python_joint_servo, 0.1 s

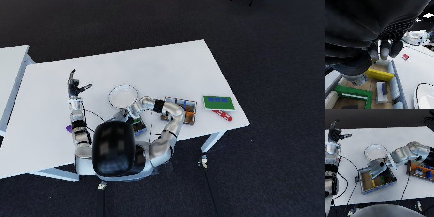R joints -71 -42 69 -6 -30 -46 22, 213 30 82, 18 0 -98, 31 -95 6, 27, tips -12 -77 133, -12 -117 132, 0 -81 80, 14 -82 76, 29 -85 72. L joints -37 27 9 46 7 -20 2, 463 228 197, 71 -70 -3, 63 62 46, 88, tips -18 37 135, -21 148 127, 0 80 79, 14 84 74, 31 84 74. Camera -142 -125 831, 50 -6 -87, -14 -99 0
right.servo_j([-1.241, -0.737, 1.211, -0.104, -0.520, -0.804, 0.375])
right.gripper.move(0.027)
right.move_thumb(-0.012, -0.077, 0.133)
right.move_index(-0.012, -0.117, 0.132)
right.move_middle(0.000, -0.081, 0.080)
right.move_ring(0.014, -0.082, 0.076)
right.move_little(0.029, -0.085, 0.072)
left.servo_j([-0.647, 0.464, 0.156, 0.795, 0.117, -0.348, 0.040])
left.gripper.move(0.088)
left.move_thumb(-0.018, 0.037, 0.135)
left.move_index(-0.021, 0.148, 0.127)
left.move_middle(0.000, 0.080, 0.079)
left.move_ring(0.014, 0.084, 0.074)
left.move_little(0.031, 0.084, 0.074)

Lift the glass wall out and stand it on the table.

right.servo_j([-1.224, -0.787, 1.216, -0.116, -0.455, -0.861, 0.365])
right.gripper.move(0.031)
